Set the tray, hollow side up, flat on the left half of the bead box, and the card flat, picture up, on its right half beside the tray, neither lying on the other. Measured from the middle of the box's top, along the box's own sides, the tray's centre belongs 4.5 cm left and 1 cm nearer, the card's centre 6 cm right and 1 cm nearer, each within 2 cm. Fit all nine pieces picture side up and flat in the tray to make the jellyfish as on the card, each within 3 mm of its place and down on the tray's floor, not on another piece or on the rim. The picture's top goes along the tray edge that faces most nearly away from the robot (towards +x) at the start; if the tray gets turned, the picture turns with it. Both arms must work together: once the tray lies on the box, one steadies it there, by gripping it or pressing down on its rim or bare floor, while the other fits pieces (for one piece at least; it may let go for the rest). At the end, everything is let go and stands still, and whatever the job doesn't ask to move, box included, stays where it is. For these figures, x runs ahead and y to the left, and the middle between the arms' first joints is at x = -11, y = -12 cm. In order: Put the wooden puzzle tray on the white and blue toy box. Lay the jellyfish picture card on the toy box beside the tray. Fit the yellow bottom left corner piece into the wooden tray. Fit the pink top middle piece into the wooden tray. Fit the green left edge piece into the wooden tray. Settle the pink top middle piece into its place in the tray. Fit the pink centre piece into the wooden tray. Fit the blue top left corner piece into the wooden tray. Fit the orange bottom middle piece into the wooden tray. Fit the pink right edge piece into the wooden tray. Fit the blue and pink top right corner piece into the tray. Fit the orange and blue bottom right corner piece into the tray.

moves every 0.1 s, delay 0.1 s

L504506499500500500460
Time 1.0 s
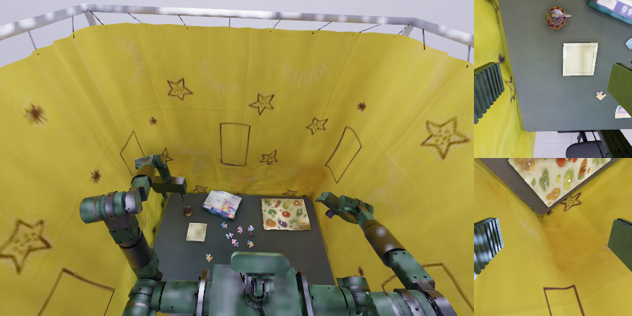C544 R617701377500583556420467550086e593603265 L429716390502600501600499496086e440604317

L507511499500500500460
L516525495500500501460e531507508
L524537492500499501474e543511512
L529546490500499501489
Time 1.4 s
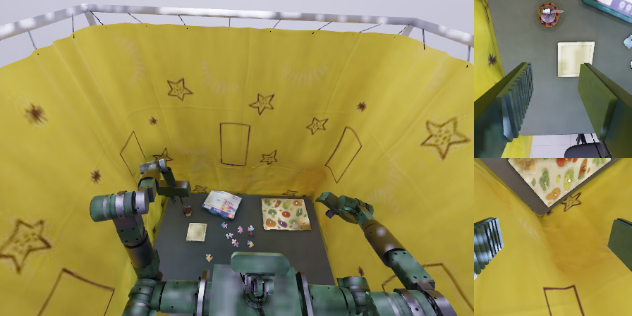C544 R617701377500583556420467550086e593603265 L435723388502600501600498496033e446606318

L533553489
L535554488500499501500e538520520
L535554488e542524521
L533555488
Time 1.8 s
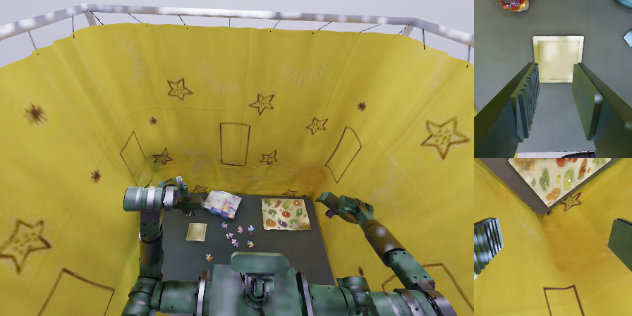C544 R617701377500583556420467550086e593603265 L450745383502600501600498498027e459612325

L533555487
L526551490499499501500e520527527
L519548493e517528529
L509535497
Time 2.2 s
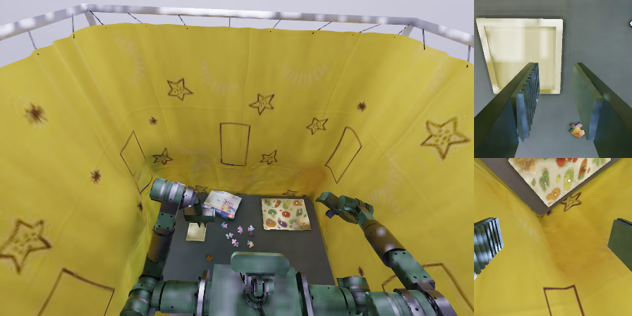C544 R617701377500583556420467550086e593603265 L463768378501600501600499499027e468621335

L501522499
L499513501
L499509501
L499505501
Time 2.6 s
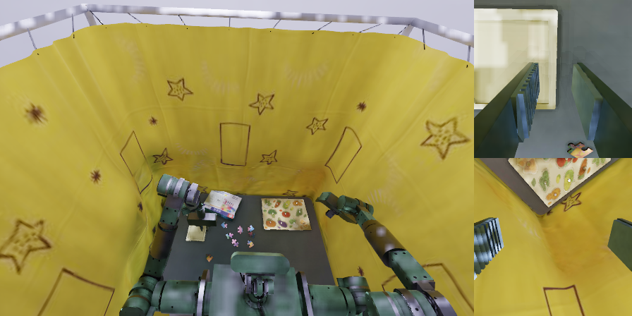C544 R617701377500583556420467550086e593603265 L464776377501600500600499499027e469627342

L500502501e506503500
Le507502499
L499501502
L499501502
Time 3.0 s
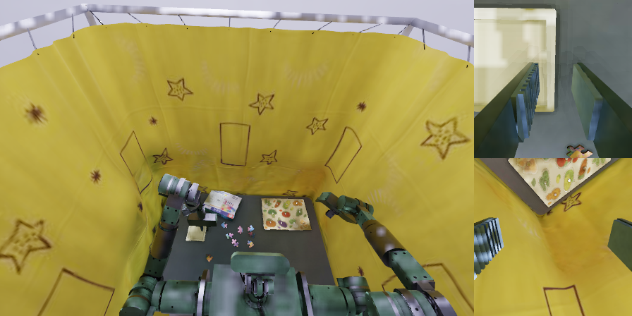C544 R617701377500583556420467550086e593603265 L464777377501600500600499499027e469628343

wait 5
L499502499
L499503499
L499507499
L499510499500501501500
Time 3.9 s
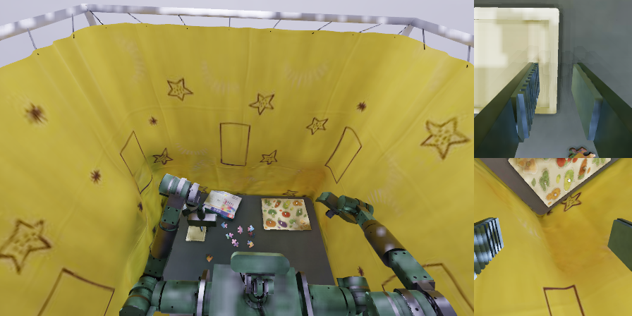C544 R617701377500583556420467550086e593603265 L464778377500600501600500499027e469629344

L499512498
L499512499
L500509499
L500505499
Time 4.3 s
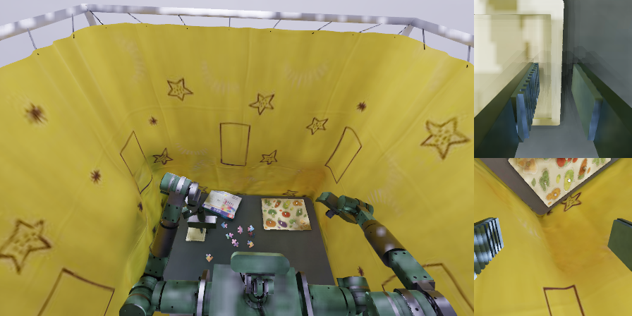C544 R617701377500583556420467550086e593603265 L463783377499600501600501498027e468631347

L500502500
hold
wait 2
L501501499499500500500
L501501499498500500500
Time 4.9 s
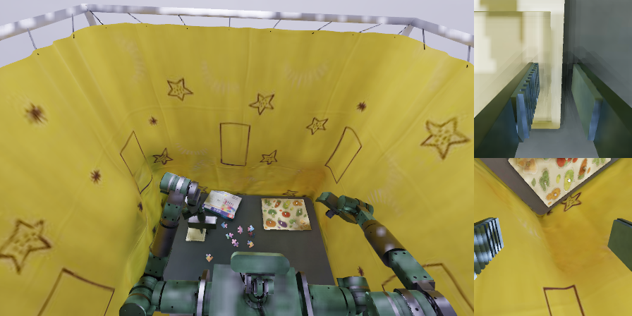C544 R617701377500583556420467550086e593603265 L463784376500600500600500498027e468632348

hold
L500501500
L501502500
L501502499
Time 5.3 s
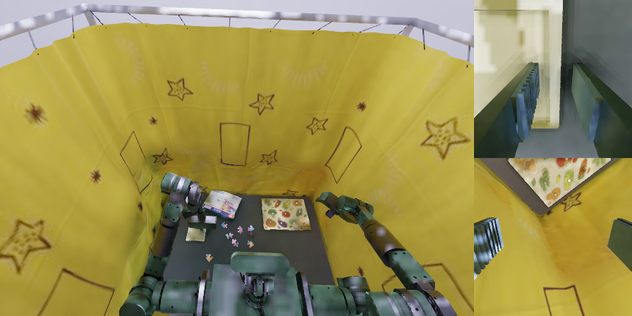C544 R617701377500583556420467550086e593603265 L463784376500600499600500498027e468632348

hold
L500500500
hold
L500499500
L500498499
L500498499
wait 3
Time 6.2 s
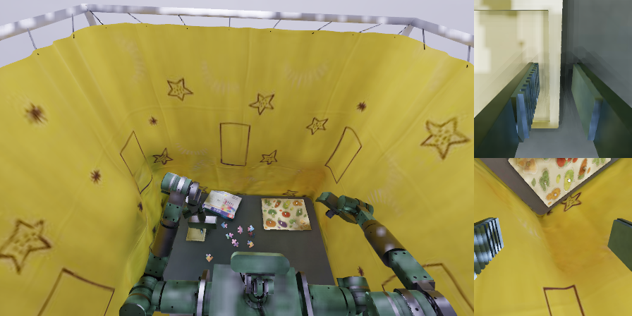C544 R617701377500583556420467550086e593603265 L463784376500600499600500498027e468632348

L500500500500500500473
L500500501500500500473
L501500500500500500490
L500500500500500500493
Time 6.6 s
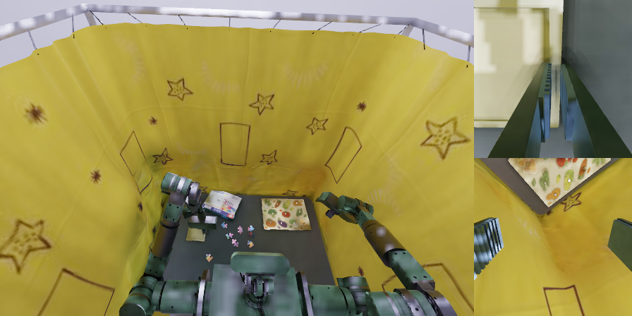C544 R617701377500583556420467550086e593603265 L463784376500600499600500498008e469632348

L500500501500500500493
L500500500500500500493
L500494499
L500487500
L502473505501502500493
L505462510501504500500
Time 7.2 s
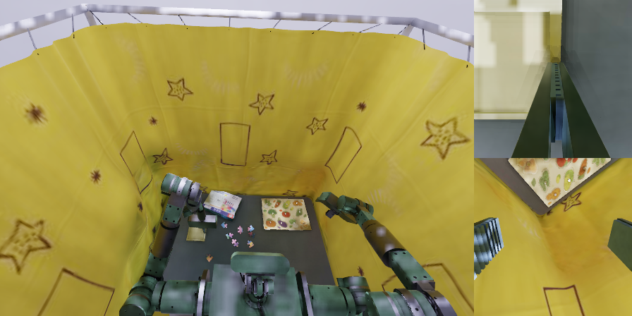C544 R617701377500583556420467550086e593603265 L464780376500600499600500497000e470631345

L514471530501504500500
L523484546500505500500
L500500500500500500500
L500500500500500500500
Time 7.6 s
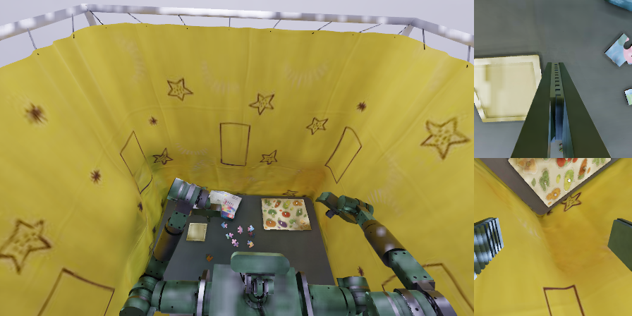C544 R617701377500583556420467550086e593603265 L469770386500600500600500492000e477629338

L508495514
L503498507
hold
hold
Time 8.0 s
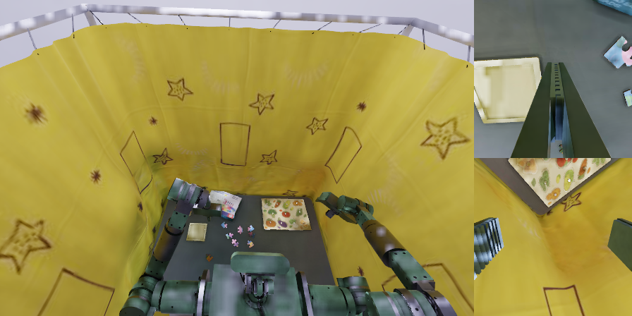C544 R617701377500583556420467550086e593603265 L470769389500600500600500491000e477629338

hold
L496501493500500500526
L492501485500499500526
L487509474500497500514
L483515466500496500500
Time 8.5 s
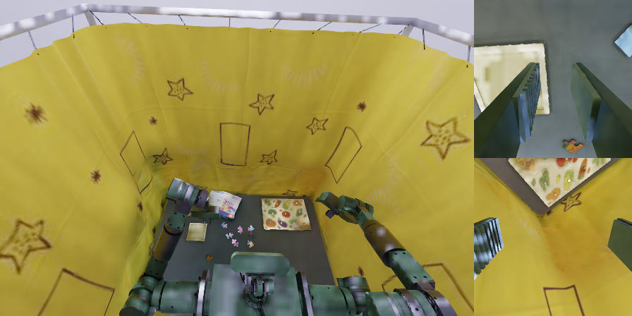C544 R617701377500583556420467550086e593603265 L467771383500600499600500493026e476628338

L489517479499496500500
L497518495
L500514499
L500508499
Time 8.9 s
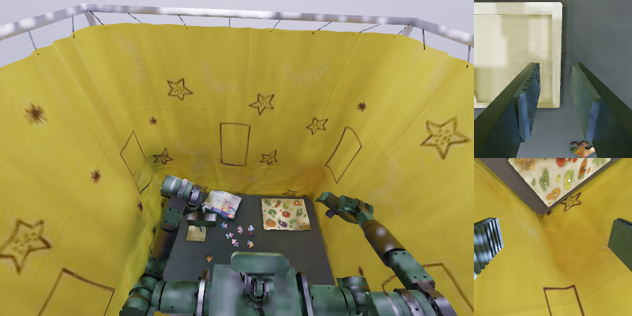C544 R617701377500583556420467550086e593603265 L463777376500600499600500497026e471628342

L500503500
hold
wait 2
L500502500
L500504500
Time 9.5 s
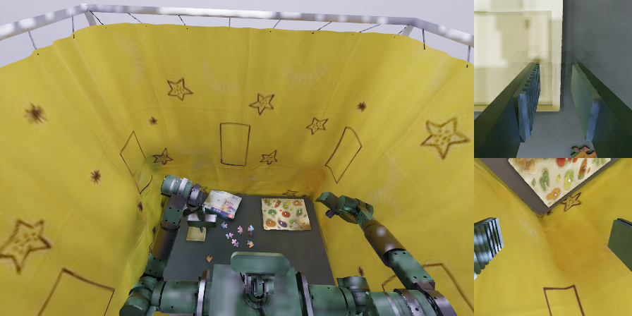C544 R617701377500583556420467550086e593603265 L463779376500600499600500497026e470629344

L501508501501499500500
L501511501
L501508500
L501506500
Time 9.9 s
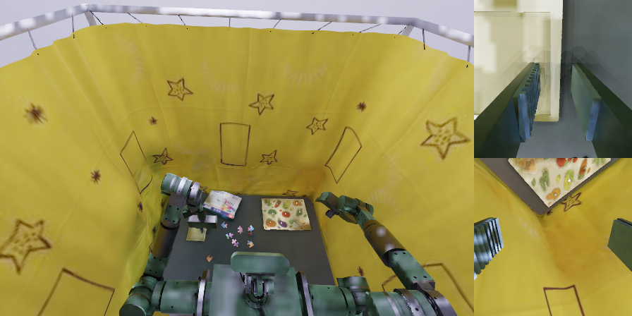C544 R617701377500583556420467550086e593603265 L464782376500600500600500498026e469631346

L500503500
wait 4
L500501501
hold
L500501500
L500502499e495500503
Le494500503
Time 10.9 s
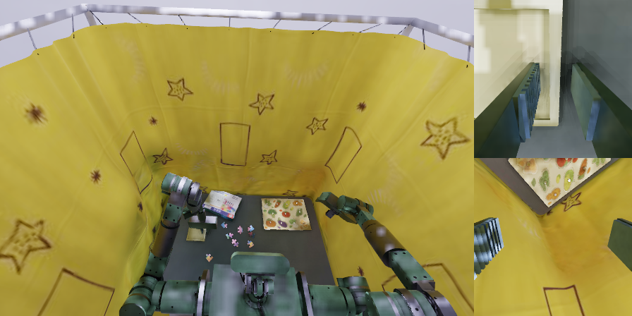C544 R617701377500583556420467550086e593603265 L464784376500600500600500498026e469632348

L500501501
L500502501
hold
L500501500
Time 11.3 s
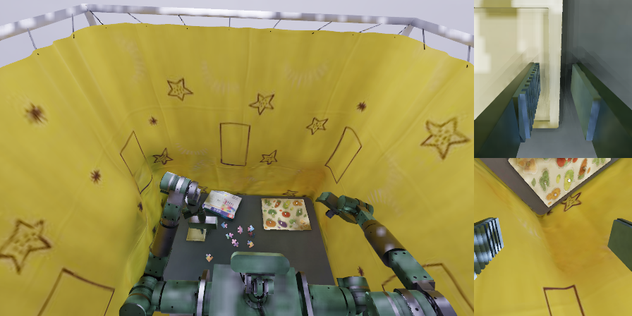C544 R617701377500583556420467550086e593603265 L464784376500600499600500498026e467632349

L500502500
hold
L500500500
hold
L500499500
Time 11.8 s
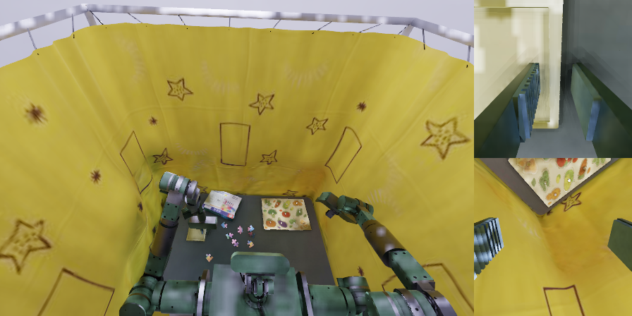C544 R617701377500583556420467550086e593603265 L464784376500600499600500498026e467632349

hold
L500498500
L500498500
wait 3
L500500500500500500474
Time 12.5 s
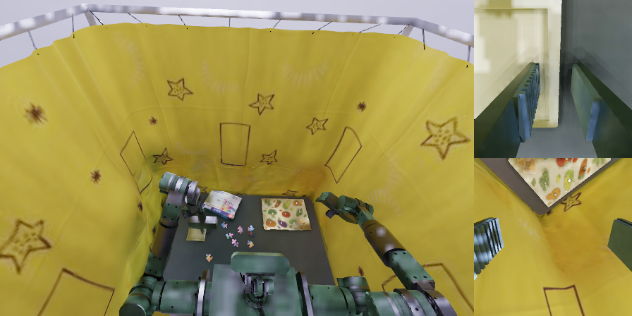C544 R617701377500583556420467550086e593603265 L464784376500600500600500498026e467632349

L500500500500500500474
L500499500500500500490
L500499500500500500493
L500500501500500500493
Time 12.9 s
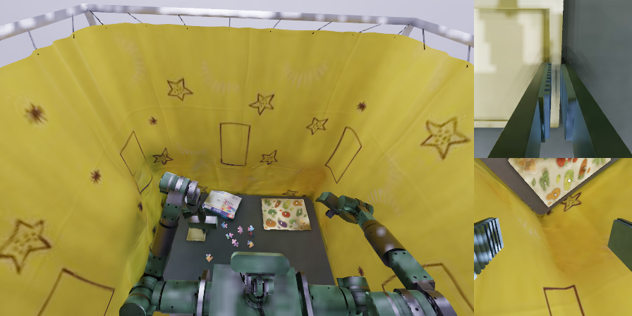C544 R617701377500583556420467550086e593603265 L464784376500600499600500498008e467631348

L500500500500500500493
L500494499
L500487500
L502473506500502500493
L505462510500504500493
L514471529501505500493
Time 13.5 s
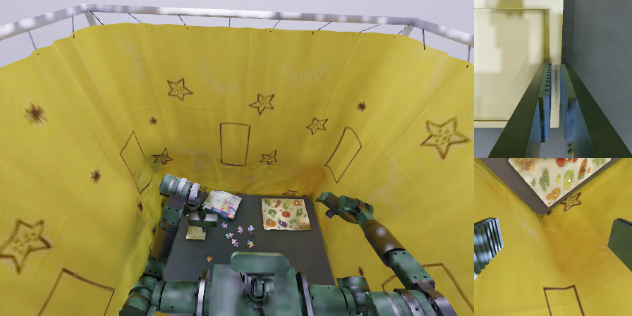C544 R617701377500583556420467550086e593603265 L465776377500600498600500496008e471629343

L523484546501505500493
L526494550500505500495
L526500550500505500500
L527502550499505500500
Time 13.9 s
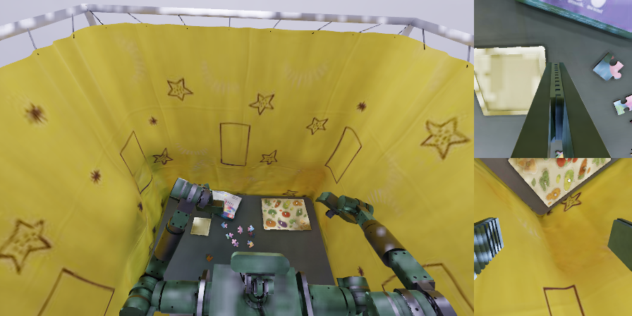C544 R617701377500583556420467550086e593603265 L473768394501600500599499490000e478631340

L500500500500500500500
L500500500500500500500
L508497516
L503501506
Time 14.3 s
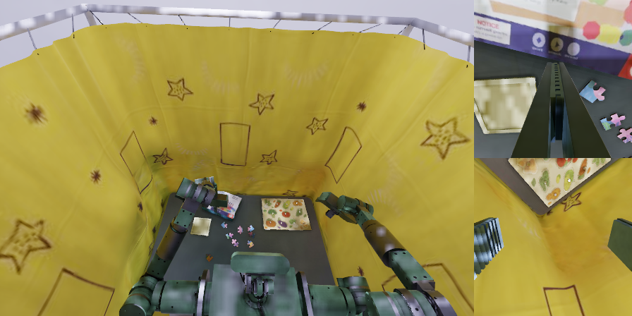C544 R617701377500583556420467550086e593603265 L479768405501600500599499487000e481636344

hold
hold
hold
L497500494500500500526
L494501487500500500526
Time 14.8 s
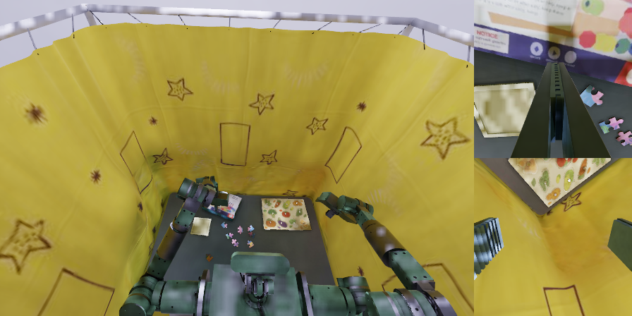C544 R617701377500583556420467550086e593603265 L479768405501600500599499487006e481637344

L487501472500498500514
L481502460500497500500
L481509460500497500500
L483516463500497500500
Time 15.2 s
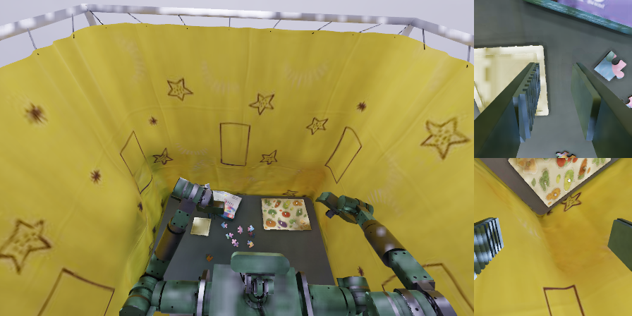C544 R617701377500583556420467550086e593603265 L474770393500600499599500489026e479632341

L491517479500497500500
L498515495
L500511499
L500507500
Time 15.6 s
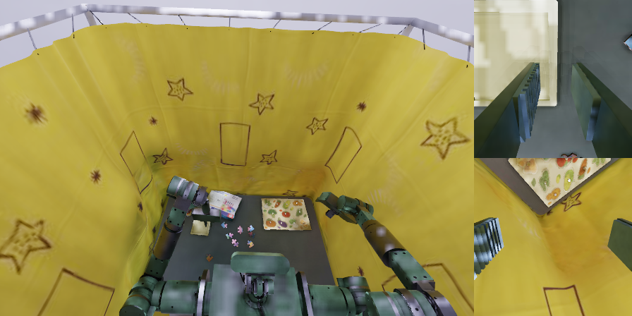C544 R617701377500583556420467550086e593603265 L469777384500600500600500493026e475631343

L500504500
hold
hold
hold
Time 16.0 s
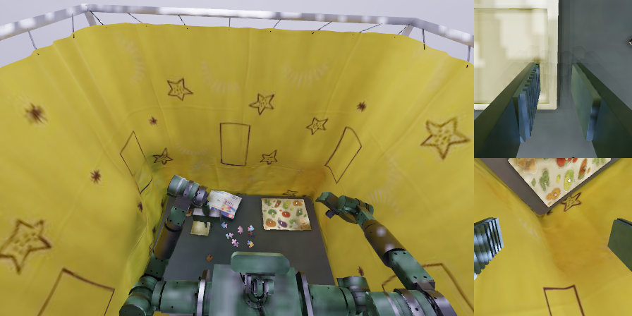C544 R617701377500583556420467550086e593603265 L469778383500600499600500493026e475632344

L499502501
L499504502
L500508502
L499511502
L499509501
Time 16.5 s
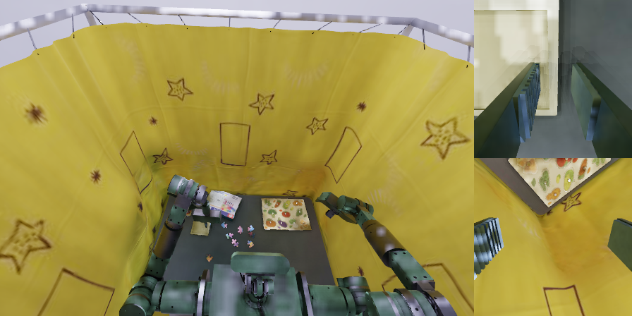C544 R617701377500583556420467550086e593603265 L469781384500600499600500492026e474633346

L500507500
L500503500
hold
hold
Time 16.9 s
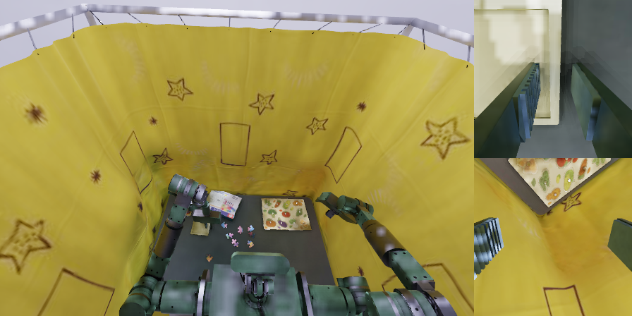C544 R617701377500583556420467550086e593603265 L469783384500600499600500493026e474635348

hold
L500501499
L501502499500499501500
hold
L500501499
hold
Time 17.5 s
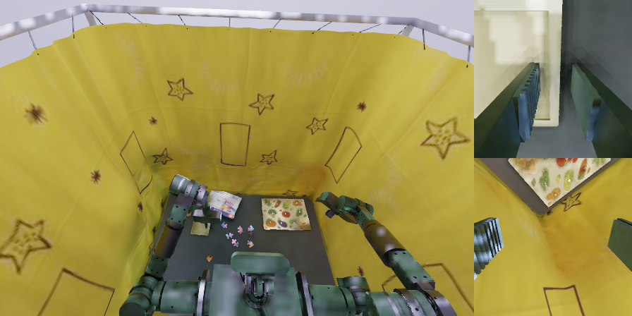C544 R617701377500583556420467550086e593603265 L469783385499600500600501493026e474636348

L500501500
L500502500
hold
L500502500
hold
